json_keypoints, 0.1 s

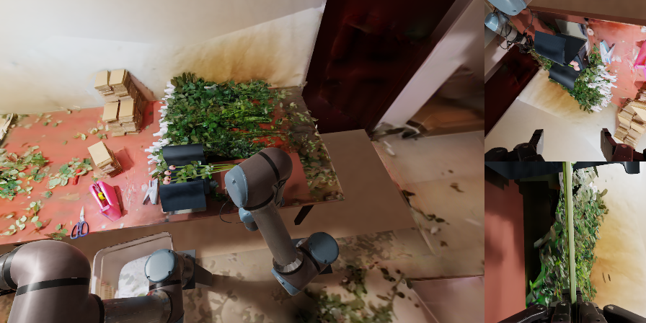R 452 -24 129, 97 4 -26, 26 -3 97, 7. L 24 665 401, 82 -52 -23, 32 76 -57, 66. Camera -127 -3 1103, 52 -3 -85, -10 -100 -2
{"right": {"points": [335.9, -29.0, 160.2, 448.3, -23.6, 116.5, 455.2, -24.4, 142.5]}, "left": {"points": [-74.4, 726.8, 429.1, 37.8, 697.0, 376.6, 10.8, 632.1, 425.5]}}

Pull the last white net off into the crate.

{"right": {"points": [331.8, -30.8, 133.9, 445.0, -25.3, 93.1, 450.2, -25.8, 112.7]}, "left": {"points": [-74.5, 726.7, 429.2, 37.7, 697.0, 376.7, 10.8, 632.1, 425.5]}}
